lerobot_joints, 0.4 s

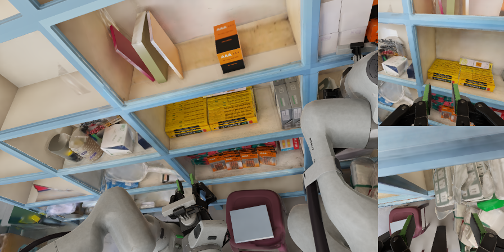R joints -4 -64 -8 -161 -3 125 -5, 346 -361 284, 48 1 -88, -3 -100 -3, 87. L joints -47 -66 -63 -155 23 90 -103, 102 89 305, 91 37 -18, 38 -92 5, 36. Camera -158 -197 1006, 51 34 -79, 10 -94 -33
{"right_j1.pos": -3.7, "right_j2.pos": -63.6, "right_j3.pos": -7.8, "right_j4.pos": -160.9, "right_j5.pos": -2.7, "right_j6.pos": 125.3, "right_j7.pos": -5.0, "right_grip.pos": 100, "left_j1.pos": -47.4, "left_j2.pos": -65.9, "left_j3.pos": -63.0, "left_j4.pos": -154.8, "left_j5.pos": 23.3, "left_j6.pos": 90.0, "left_j7.pos": -103.0, "left_grip.pos": 41}

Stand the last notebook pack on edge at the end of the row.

{"right_j1.pos": -3.7, "right_j2.pos": -63.6, "right_j3.pos": -7.8, "right_j4.pos": -160.9, "right_j5.pos": -2.7, "right_j6.pos": 125.3, "right_j7.pos": -5.0, "right_grip.pos": 100, "left_j1.pos": -34.0, "left_j2.pos": -56.4, "left_j3.pos": -78.7, "left_j4.pos": -148.9, "left_j5.pos": 6.9, "left_j6.pos": 93.6, "left_j7.pos": -112.5, "left_grip.pos": 58}
